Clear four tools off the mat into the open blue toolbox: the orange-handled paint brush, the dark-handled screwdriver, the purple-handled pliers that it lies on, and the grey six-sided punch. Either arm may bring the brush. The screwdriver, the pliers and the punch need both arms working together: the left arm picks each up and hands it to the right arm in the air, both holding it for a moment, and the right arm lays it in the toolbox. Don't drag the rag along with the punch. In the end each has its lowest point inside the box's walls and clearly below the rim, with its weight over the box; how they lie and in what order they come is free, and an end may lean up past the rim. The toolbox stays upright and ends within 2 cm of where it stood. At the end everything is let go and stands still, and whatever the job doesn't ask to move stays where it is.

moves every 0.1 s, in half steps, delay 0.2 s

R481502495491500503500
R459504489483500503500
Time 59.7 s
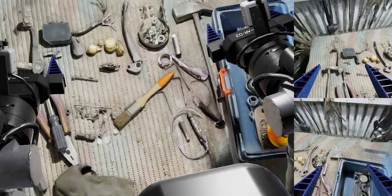C579 R540721339470557576593499537104e573718240 L438724317497558581600499504104e448720210

R435502486477500504490e492486570
R426502483473500505490e492480580
R439502487477498502493
R437502487477498504492
R432504482473500505493e474472564
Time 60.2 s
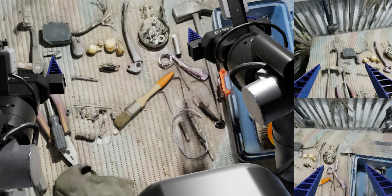C579 R527722336469570564593509535094e570715254 L438724317497558581600499504104e448720210

R436502484475500506500e508466570
R444504486475500502492
R438508483473502501492
R448508485478502500495
R451516479476510500492e494462546
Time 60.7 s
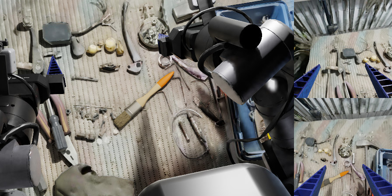C579 R512723332465581548593522530083e568708268 L438724317497558581600499504104e448720210

R448526472472518499492
R465518482484510497500
R480524478489516496493
R485534473485530495494e495484515
R486542467485532491491
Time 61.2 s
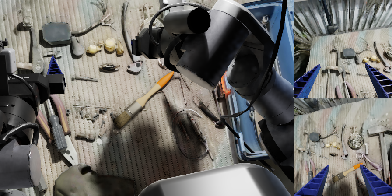C579 R501728326470589535595527512070e565700278 L438724317497558581600499504104e448720210

R491542470487532492494
R492544466487532492491
R492544466486534489494e487482516
R490542466486534489491e481482515
R493542472488534490494
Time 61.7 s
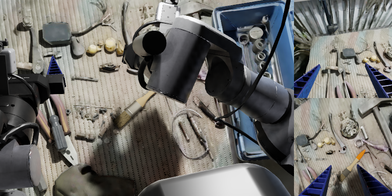C579 R498738318485594530596522481058e562698280 L438724317497558581600499504104e448720210

R491544468487532492491
R492544466487534492494
R493538470487532492491e477492502
R494532475489526492494e481490505
R495526483493520495500
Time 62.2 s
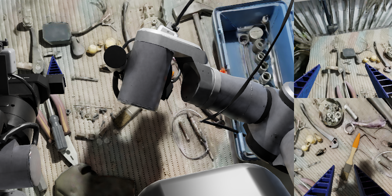C579 R496749310500598520586511450045e556696281 L438724317497558581600499504104e448720210

R496514487496510497500
R498512489496508497494
R498514489494510497494e499480516
R498514487494512497500e502476521
R502510500499510496500
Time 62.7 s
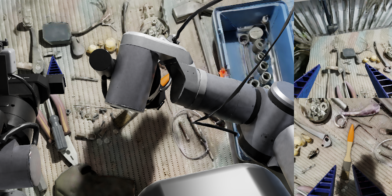C579 R494755305506599513577503436036e552695281 L438724317497558581600499504104e448720210

R499510494498506498500
R497510493498506500500
R495510491496508499500e499478516
R497510491496508497500e500472522
R503502505
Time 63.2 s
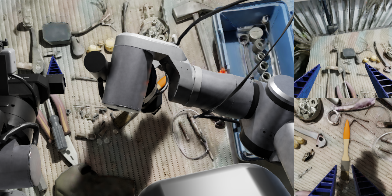C579 R494757303508599510572501431035e552692283 L438724317497558581600499504104e448720210

hold
hold
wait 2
R500506500
R500510498
R500510498
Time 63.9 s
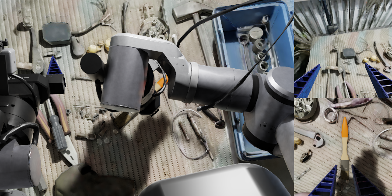C579 R494758303510599509571500429035e552689286 L438724317497558581600499504104e448720210

R499512496500502500500e505480515
R497512495e505474519
R501510504
R500510500502502500500
R499512496
